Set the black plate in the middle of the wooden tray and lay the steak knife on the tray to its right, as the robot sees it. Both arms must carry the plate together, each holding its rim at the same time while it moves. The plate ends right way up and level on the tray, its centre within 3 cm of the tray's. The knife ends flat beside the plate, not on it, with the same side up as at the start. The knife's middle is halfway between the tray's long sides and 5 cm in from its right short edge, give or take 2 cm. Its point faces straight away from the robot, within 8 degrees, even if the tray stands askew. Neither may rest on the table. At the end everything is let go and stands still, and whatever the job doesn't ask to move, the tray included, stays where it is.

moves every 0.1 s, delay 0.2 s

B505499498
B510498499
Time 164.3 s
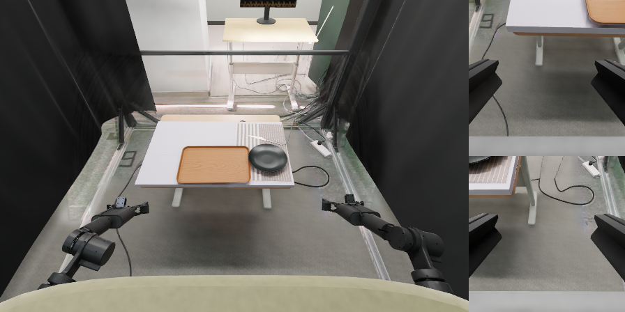C548 R599702367496569572600504501079e605642235 L399703366501569572600499500079e393642233 E500547

B514498500
B518497500
B519496499
B519496500
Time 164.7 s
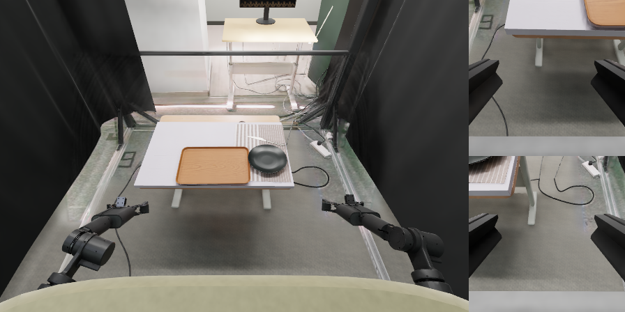C548 R599702367496569572600504501079e605642234 L399703366501569572600499500079e392642233 E500547

B519496500
B519496500
B518496500
B518496500
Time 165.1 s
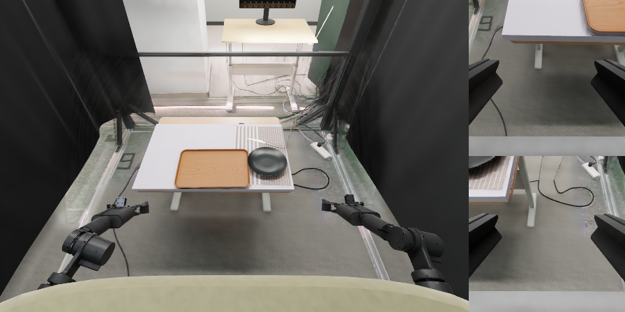C548 R599702367496569572600504501079e605642234 L399703366501569572600499500079e392642233 E500547

B518496500
B519496500
B519496500
B519496500
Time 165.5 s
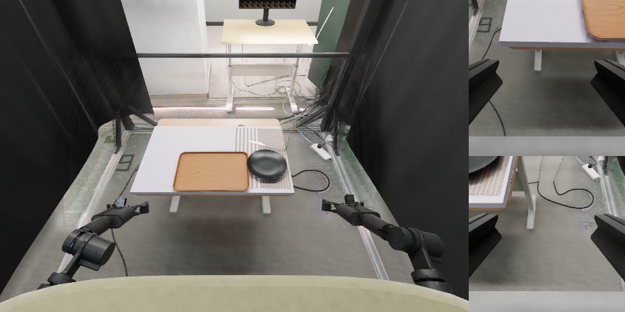C548 R599702367496569572600504501079e605642234 L399703366501569572600499500079e392642233 E500547

B519496500
B519496500
B519496500
B519496500
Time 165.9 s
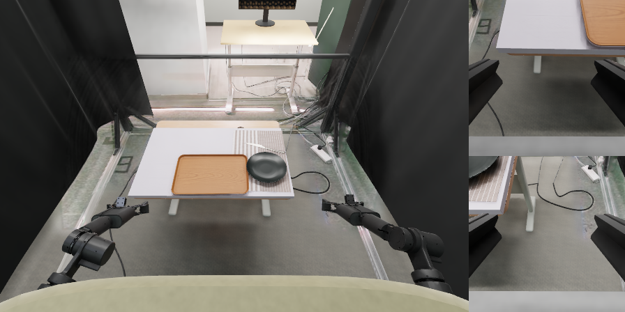C548 R599702367496569572600504501079e605642234 L399703366501569572600499500079e392642233 E500547

B518496500
B518496500
B518496500
B519496500
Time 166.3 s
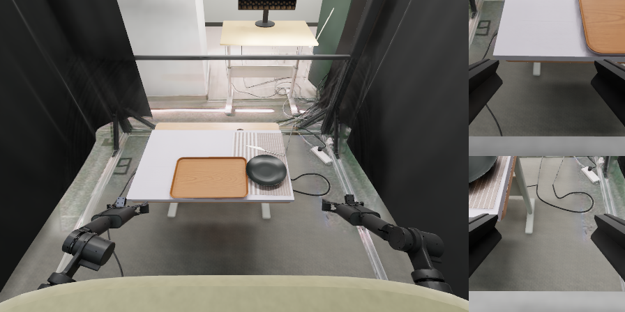C548 R599702367496569572600504501079e605642234 L399703366501569572600499500079e392642233 E500547

B519496500
B519496499
B519496499
B519496500
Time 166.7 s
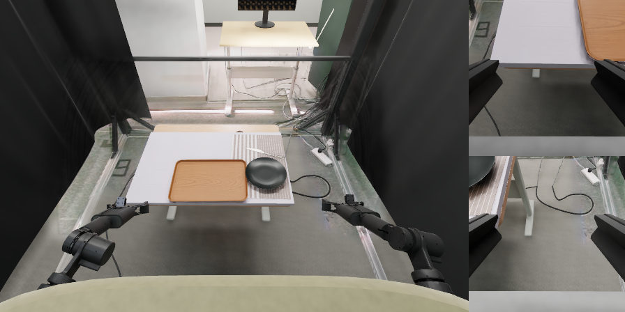C548 R599702367496569572600504501079e605642234 L399703366501569572600499500079e392642233 E500547

B519496500
B519496500
B519496500
B518496500
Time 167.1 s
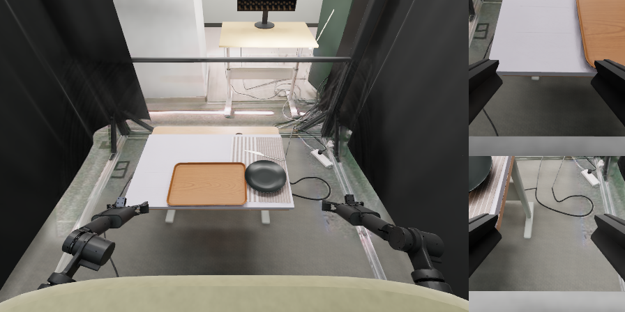C548 R599702367496569572600504501079e605642234 L399703366501569572600499500079e392642233 E500547

B518496500
B518496500
B519496500
B519496500
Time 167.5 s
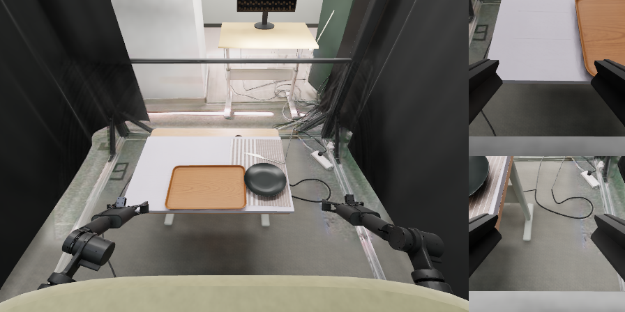C548 R599702367496569572600504501079e605642234 L399703366501569572600499500079e392642233 E500547

B519496500
B519496500
B519496500
B519496500
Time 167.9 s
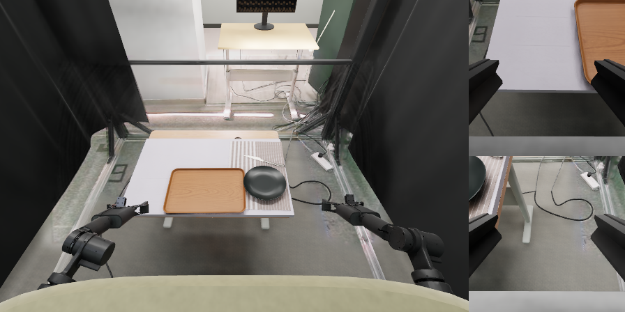C548 R599702367496569572600504501079e605642234 L399703366501569572600499500079e392642233 E500547

B519496500
B518496500
B518496500
B518496500
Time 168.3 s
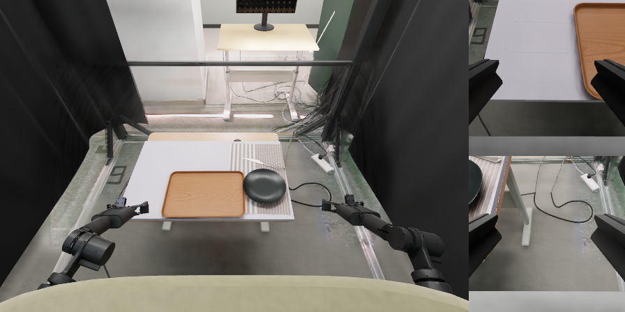C548 R599702367496569572600504501079e605642234 L399703366501569572600499500079e392642233 E500547

B519496500
B519496500
B519496500
B519496500
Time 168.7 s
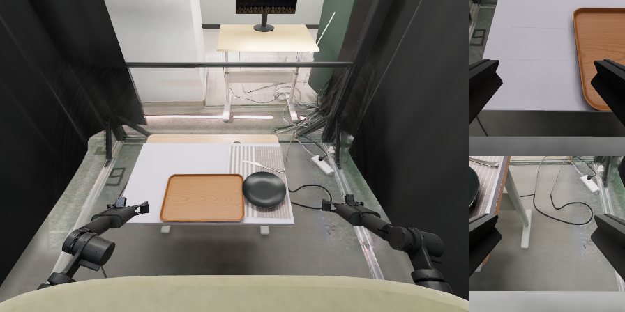C548 R599702367496569572600504501079e605642234 L399703366501569572600499500079e392642233 E500547

B519496500
B519496500
B519496500
B519496500
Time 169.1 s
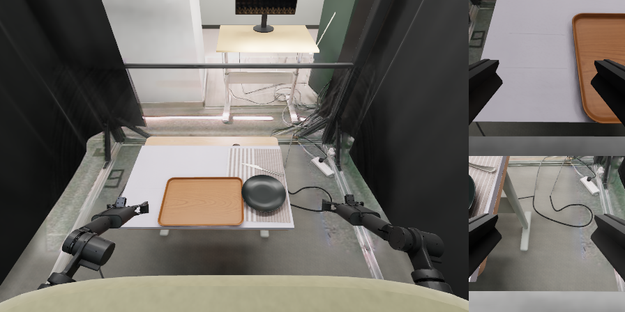C548 R599702367496569572600504501079e605642234 L399703366501569572600499500079e392642233 E500547

B519496500
B518496500
B518496500
B518496500
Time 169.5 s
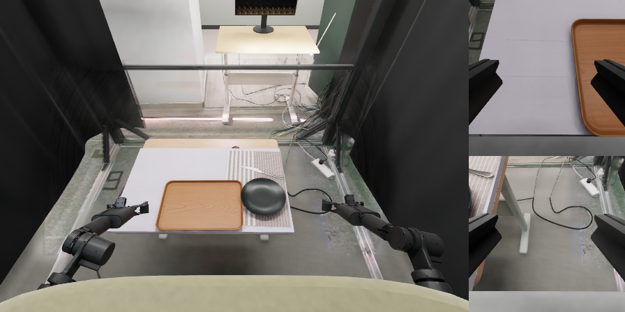C548 R599702367496569572600504501079e605642234 L399703366501569572600499500079e392642233 E500547

B519496500
B519496500
B519496500
B519496500
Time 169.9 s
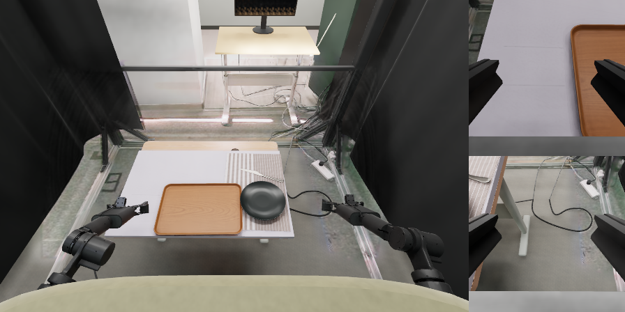C548 R599702367496569572600504501079e605642234 L399703366501569572600499500079e392642233 E500547

B519496500
B519496500
B519496500
B518496500
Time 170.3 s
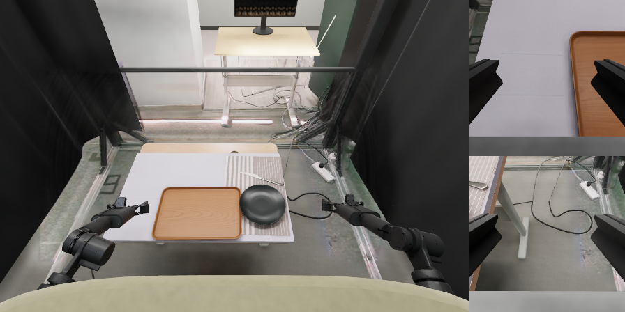C548 R599702367496569572600504501079e605642234 L399703366501569572600499500079e392642233 E500547

B518496500
B518496500
B519496500
B519496500
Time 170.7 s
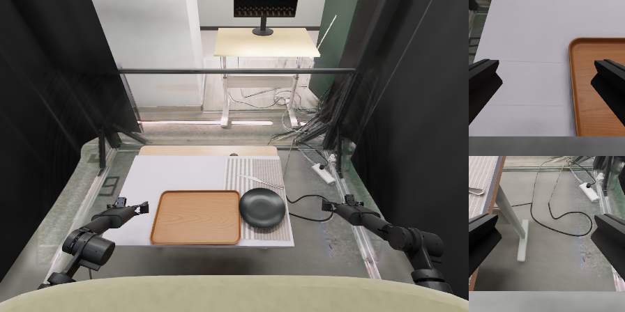C548 R599702367496569572600504501079e605642234 L399703366501569572600499500079e392642233 E500547

B519496500
B519496500
B519496500
B519496500
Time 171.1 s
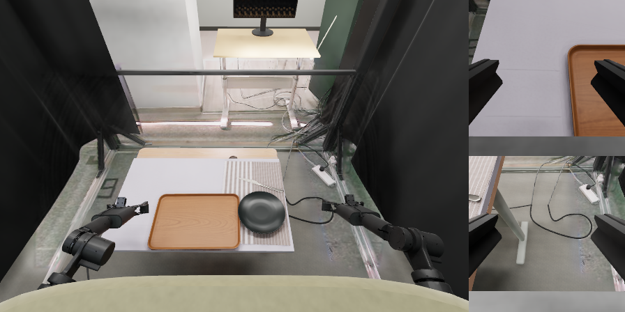C548 R599702367496569572600504501079e605642234 L399703366501569572600499500079e392642233 E500547

B519496500
B518496500
B518496500
B518496500
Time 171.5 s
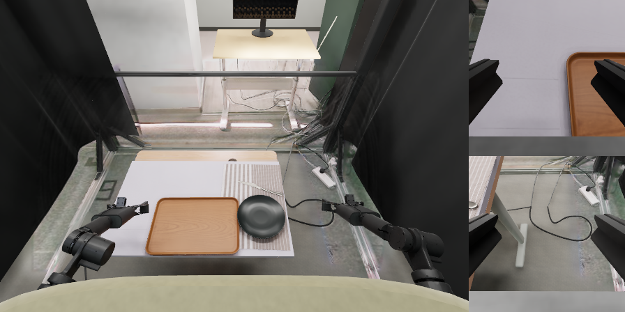C548 R599702367496569572600504501079e605642234 L399703366501569572600499500079e392642233 E500547

B519496500
B519496500
B519496500
B519496500
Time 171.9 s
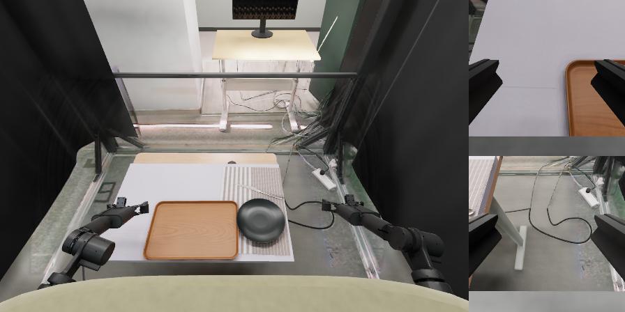C548 R599702367496569572600504501079e605642234 L399703366501569572600499500079e392642233 E500547

B519496500
B519496500
B519496500
B519496500
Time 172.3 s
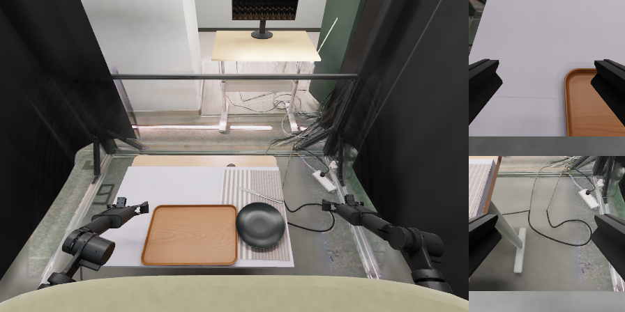C548 R599702367496569572600504501079e605642234 L399703366501569572600499500079e392642233 E500547

B518496500
B518496500
B518496500
B519496500
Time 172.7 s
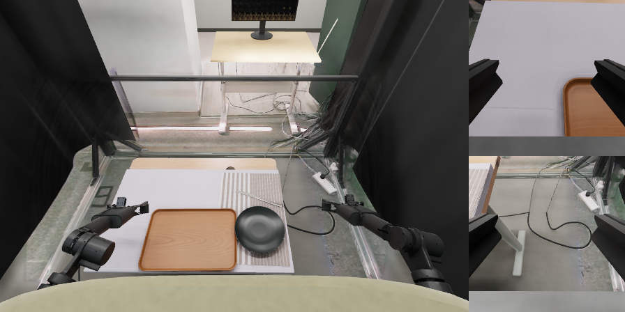C548 R599702367496569572600504501079e605642234 L399703366501569572600499500079e392642233 E500547

B519496500
B519496500
B519496500
B519496500
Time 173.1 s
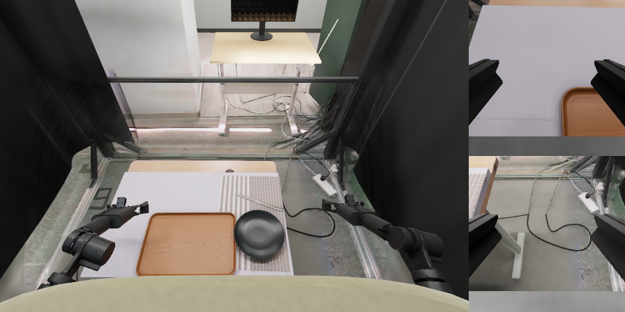C548 R599702367496569572600504501079e605642234 L399703366501569572600499500079e392642233 E500547

B519496500
B519496500
B519496500
B518496499
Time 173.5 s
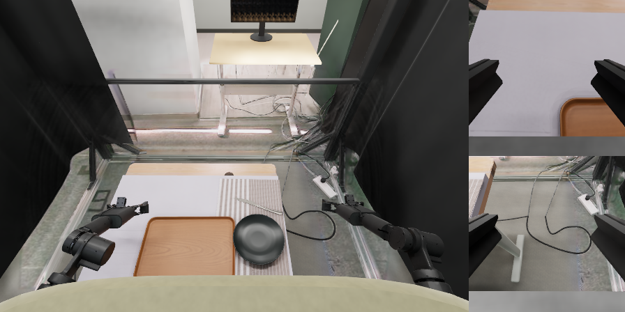C548 R599702367496569572600504501079e605642234 L399703366501569572600499500079e392642233 E500547

B518496499
B518497500
B519497500
B519496500
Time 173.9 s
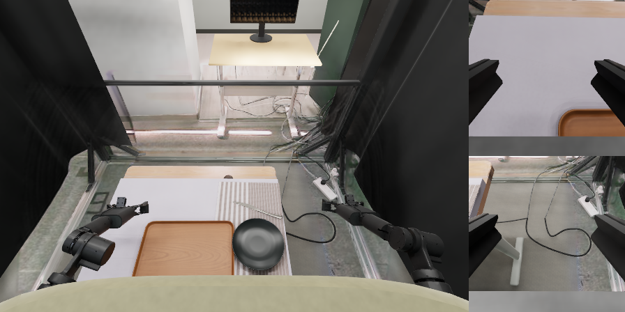C548 R599702367496569572600504501079e605642234 L399703366501569572600499500079e392642233 E500547

B519496500
B519496500
B514497500
B509498500
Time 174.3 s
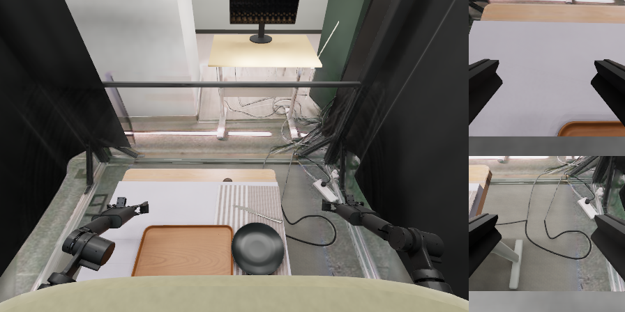C548 R599702367496569572600504501079e605642233 L399703366501569572600499500079e392642232 E500547

hold
hold
hold
hold
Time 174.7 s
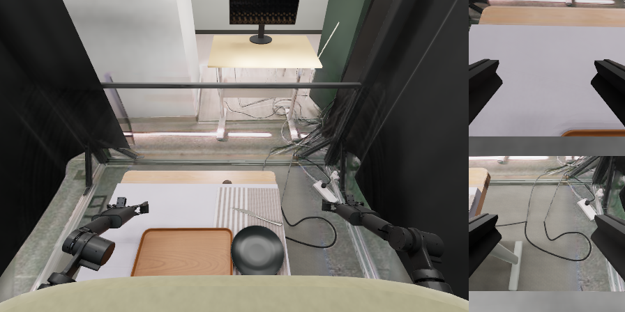C548 R599702367496569572600504501079e605642234 L399703366501569572600499500079e393642233 E500547

R497498499498499500500 L506498496499499499500
R494496498497498501500 L511496493498498497500
R488493496494495502500 L523493486497497494495
R484490493492493503500 L533490480496495492495
R479485492489491503494 L544487472494494489494
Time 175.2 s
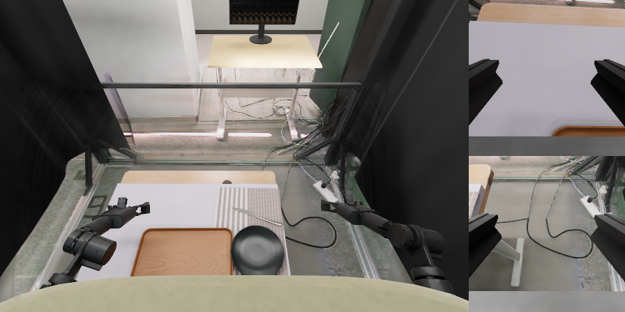C548 R596701366493573568600505505079e607642237 L404701363502571570600495503078e398642231 E500547

R476484491487489503494 L551484468493493487500
R475482492487488504493 L554484467493492487500e526498487
R474483490487489504500 L553484467493492487500e520498488
R474483490487489504500 L552484466493494488500
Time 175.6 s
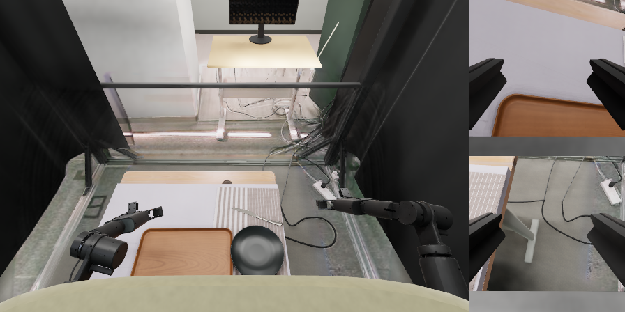C548 R585693361478584549597514520072e611638251 L427694349509577563595475517073e413641225 E500547

R474483491486489504500 L553483467493493487500
R474482491486489504500 L553483467493492487495e521476482
R474479491487489504500 L553481466493493487495e513474483
R474480490487489504495 L552482466493494488494
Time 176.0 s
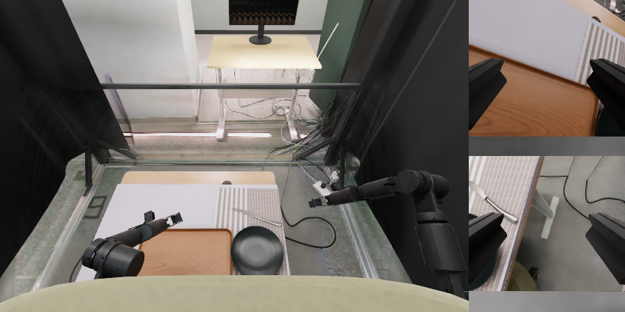C548 R576691357468590529593523530072e612634265 L447691337517580557587461529072e423640219 E500547

R473480490486489504495 L553482467493493487500
R473481490486488504494 L553482467493493487500e509489486
R473480491487488504500 L552482466493493488500e500496491
R474481491487489504500 L552483466493493488500
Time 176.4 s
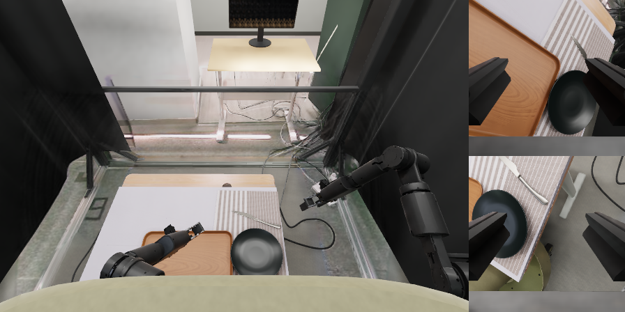C548 R565688352460591504585536539066e608625281 L470688322527582551574449543067e430637212 E500547

R474481491487489504500 L552483467493493488500
R477483492488491504500 L546485472494494489500e501499495
R480485493490492503500 L538487475496496491500e498500497
R486489496494494502500 L526491483497498494500
